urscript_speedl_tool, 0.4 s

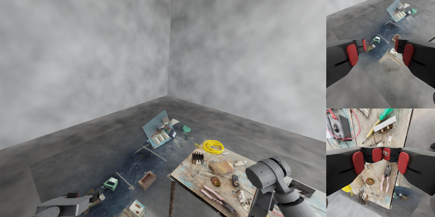R 488 759 453, 24 94 25, -62 34 -70, 2. L -439 832 580, -4 67 74, 100 3 3, 106. Base. Camera 824, 1 40 92, 100 -3 0

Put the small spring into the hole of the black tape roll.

speedl(in_tool([0.006, -0.003, 0.007, -0.06, 0.01, -0.01]), a=5) # right
rq_move(252) # right
speedl(in_tool([0.000, 0.000, 0.000, 0.00, 0.00, 0.00]), a=5) # left
rq_move(0) # left
set_base([0.000, 0.000, 0.000])
